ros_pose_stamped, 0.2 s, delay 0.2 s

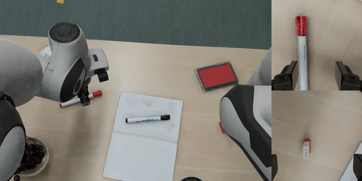R 360 -254 245, 0 0 -100, -37 93 0, 85. L 445 199 83, -1 1 -100, -90 -44 0, 43. Camera 21 -21 1037, 43 6 -90, 13 -99 0
right_pose: {position: {x: 0.3605, y: -0.2539, z: 0.2447}, orientation: {x: -0.188, y: 0.982, z: 0.002, w: 0.002}}
right_gripper: {position: 0.0849}
left_pose: {position: {x: 0.4452, y: 0.1992, z: 0.0826}, orientation: {x: -0.849, y: 0.528, z: 0.006, w: 0.004}}
left_gripper: {position: 0.0432}

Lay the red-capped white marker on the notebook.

right_pose: {position: {x: 0.3604, y: -0.2538, z: 0.2449}, orientation: {x: -0.188, y: 0.982, z: 0.002, w: 0.002}}
right_gripper: {position: 0.0850}
left_pose: {position: {x: 0.4593, y: 0.2144, z: 0.0631}, orientation: {x: -0.853, y: 0.522, z: 0.002, w: 0.002}}
